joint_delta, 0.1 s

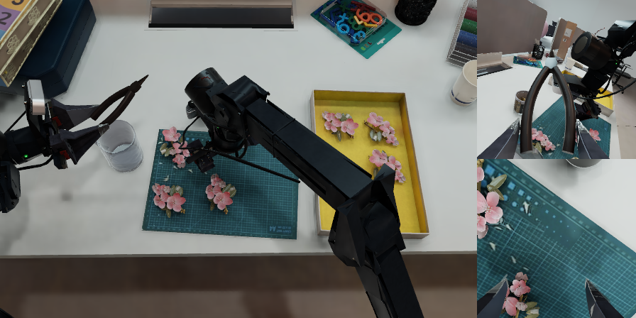R joints 40 131 120 -66 4 9, 389 6 62, 18 9 -98, 51 -86 1, 68. L joints 14 99 45 55 80 -16, 389 222 189, 41 -91 0, -87 -39 30, 49. Camera -3 -5 851, 43 -2 -90, -1 -100 2

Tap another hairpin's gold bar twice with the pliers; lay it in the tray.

R526469463481511592499 L500500500500500500481
